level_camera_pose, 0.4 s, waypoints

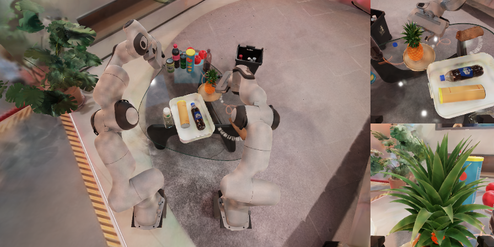R 223 1095 970, -81 36 46, 49 0 87, 78. L -134 835 895, 51 86 3, 6 0 -100, 77. Camera 1251, 0 87 49, 100 0 0
R556774493419536546549500587078 L467709474551586503506500400077

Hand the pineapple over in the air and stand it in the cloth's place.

R552776498419534548551501586078 L467709474551586503506500400078
